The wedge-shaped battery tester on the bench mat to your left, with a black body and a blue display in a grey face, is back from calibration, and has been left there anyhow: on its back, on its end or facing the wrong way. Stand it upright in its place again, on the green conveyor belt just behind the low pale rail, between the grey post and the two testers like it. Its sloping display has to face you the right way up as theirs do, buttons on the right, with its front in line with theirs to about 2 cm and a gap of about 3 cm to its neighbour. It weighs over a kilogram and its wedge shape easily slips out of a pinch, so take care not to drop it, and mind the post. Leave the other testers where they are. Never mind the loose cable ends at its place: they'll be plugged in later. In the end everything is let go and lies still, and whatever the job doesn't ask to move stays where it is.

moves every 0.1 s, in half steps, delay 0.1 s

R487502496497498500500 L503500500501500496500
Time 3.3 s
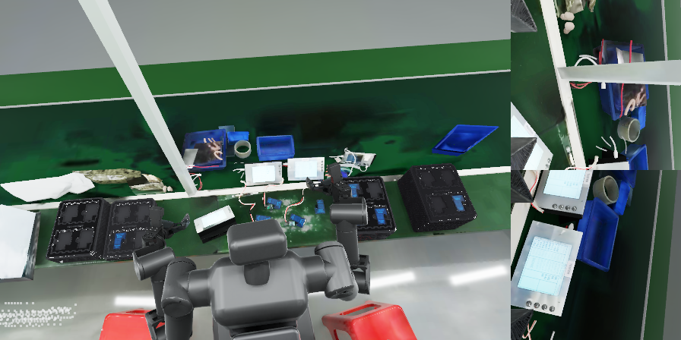C561 R564799408471559576593501535108e579789287 L406802366517560578598497481108e421788247

R474504493494496503500 L504502501502502491500
R451502488490494505500 L509504502505502486500
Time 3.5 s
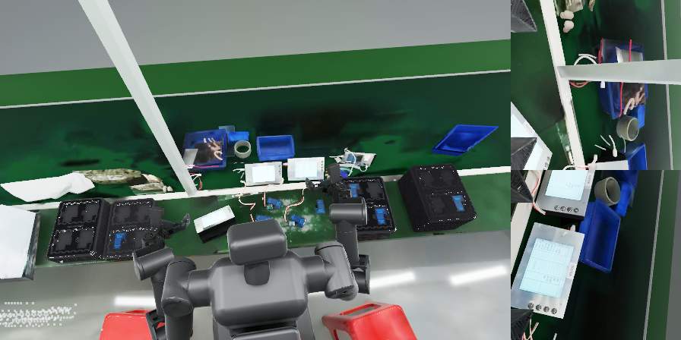C561 R562800408470560574593502536108e578789288 L407802366519560578598495480108e422788247

R434504483486492506500 L510504504505502483500
R444498490490492505500 L507504501504502484500e500498497
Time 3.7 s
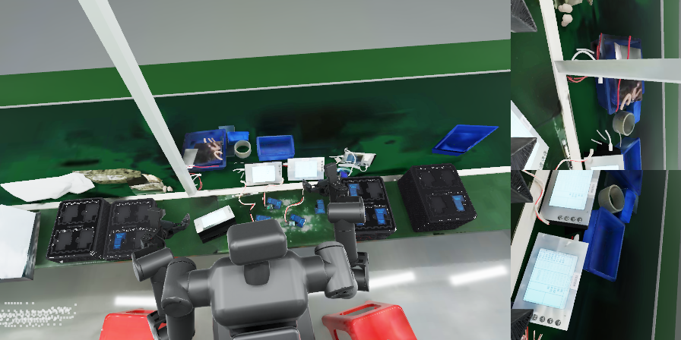C561 R557801406467563571592506538108e578789290 L408803366523557579597490479108e423788247

R444500490492492503500 L506502503504502484500e494496495
R437506486493490507500 L503506500504502484500
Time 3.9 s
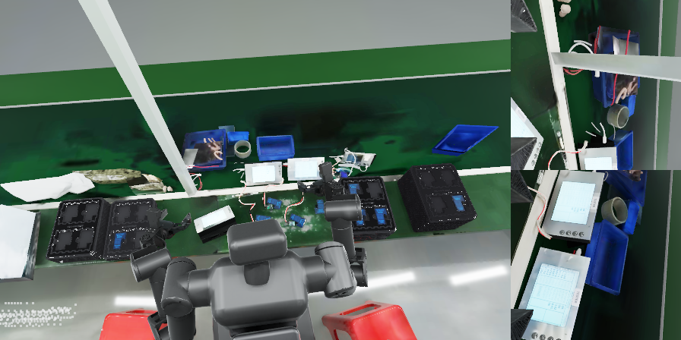C561 R552802404464565567591509540108e577789293 L410803367527554579596484477108e424788246

R454502491493494505500 L501504501502502489500
R457504488489496503500e575460531 L506504503504502487500
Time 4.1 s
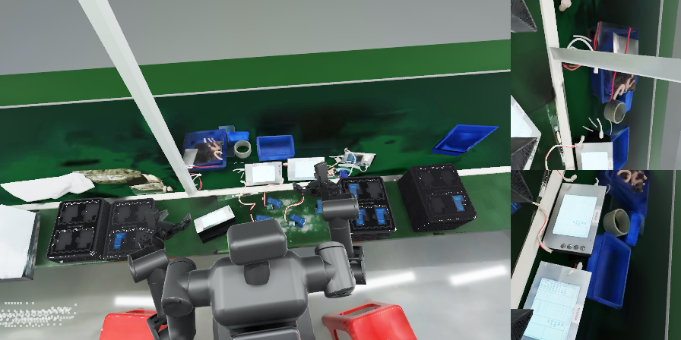C561 R546802403460565565590512543108e576789294 L410803367531552580595480476108e424788246

R468502490489498501500e585456531 L506500503504502490500
R458498484485496502500e583452543 L507504501502500486500e492494490
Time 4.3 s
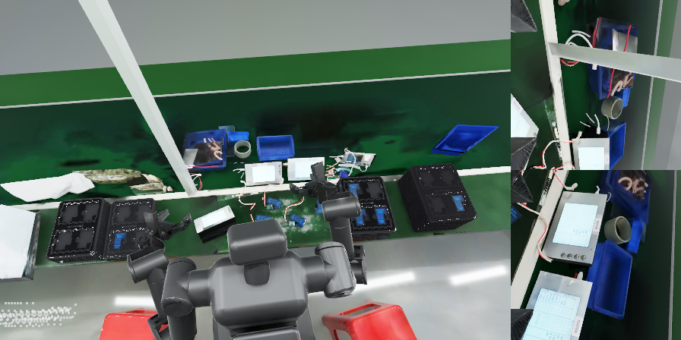C561 R542804403458566563589514544108e578788295 L411803367534550580594477475108e424789246

R441496476482494505500e562458551 L510502504503502481500e488494489
R424496471479492508500e539464558 L506510500503504481500
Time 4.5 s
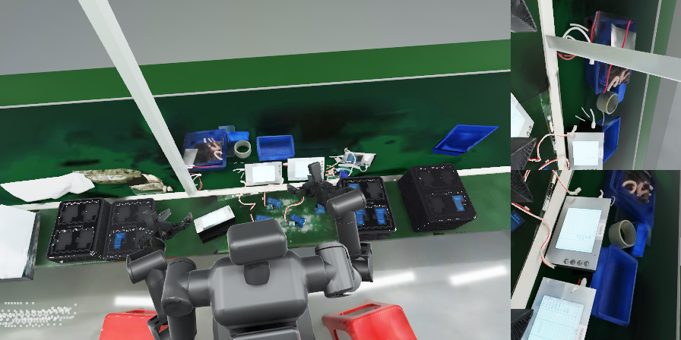C561 R538805402457568560588516545108e583786297 L413803368537546581592471474108e424788246

R442494480485494505500e532470545 L503506500504502487500
R441498481485492505500e506484544 L506506500501500487500
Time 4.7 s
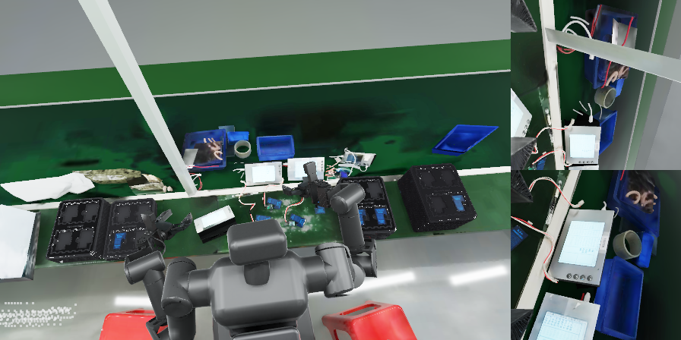C561 R532804399454570555587520546108e586783301 L413804367541543580590466472108e424788246

R440506486485492505500 L510506501501502484500e486494495
R428508483485492508500 L511508502499502480500e480494495
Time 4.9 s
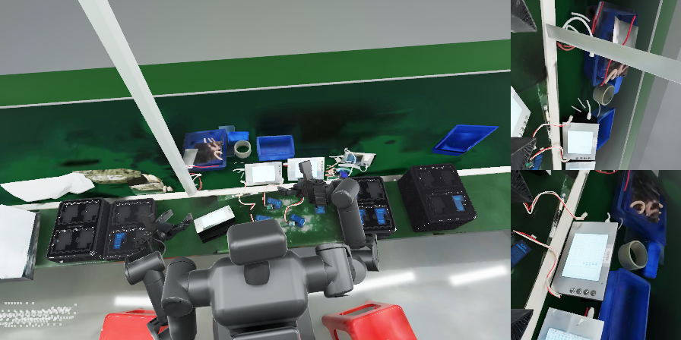C561 R527805397452572550585524547108e586782305 L415804368543540581588462471108e424788245

R454504491490494505500e505488521 L501510499498502490500
R456506489492494503500e519480520 L504512498494500492500
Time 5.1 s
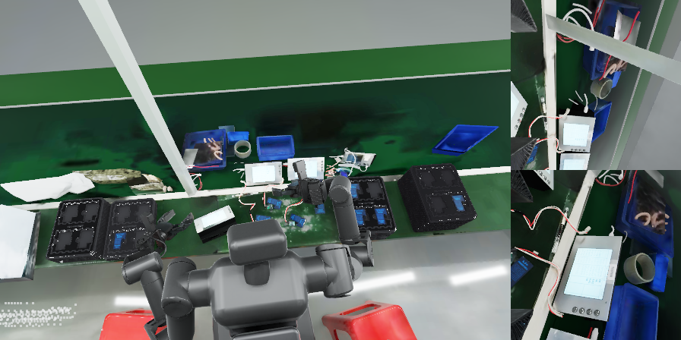C561 R520805395449573545583529548108e584782309 L416805368546538580585457471108e422788245

R447512484489492503500 L510512498490502491500
R427516479483490506500 L511514499488502489500e475498510
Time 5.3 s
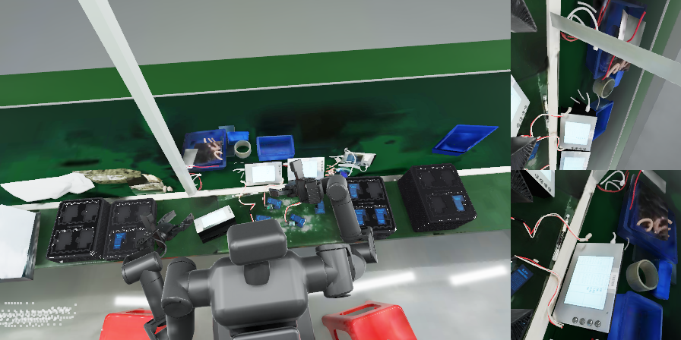C561 R515806394447574542582531548108e585780311 L416806367548539579584453472108e422788246

R454508491490494505500e511482524 L506506503494500495500e476492500
R456508492492494503500e518478522 L504514498490500496500
